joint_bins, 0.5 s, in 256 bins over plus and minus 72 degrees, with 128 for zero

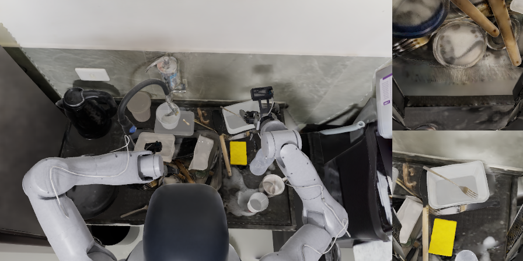R joints -18 -42 54 -109 -37 31 80, 561 -241 280, 80 12 -59, 15 -99 1, 121. L joints 144 60 -134 -113 -82 42 -6, 382 118 13, 18 -10 -98, 12 -99 12, 120. Camera 59 -27 1173, 42 1 -91, 3 -100 0

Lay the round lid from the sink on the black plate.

128 128 128 128 128 128 128 255 130 161 135 145 125 130 115 255
